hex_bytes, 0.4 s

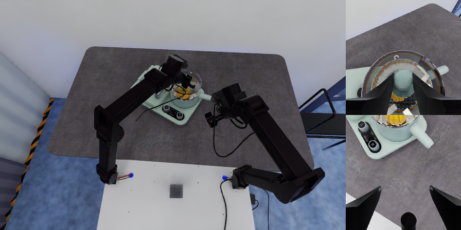R 190 710 370, -19 91 36, 88 0 47, 87. L 55 693 566, 50 65 57, 76 -1 -65, 30. Camera 920, -1 89 46, 100 1 0

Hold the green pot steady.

7FD7FC8068008008000007127FC8C2800800800FFF
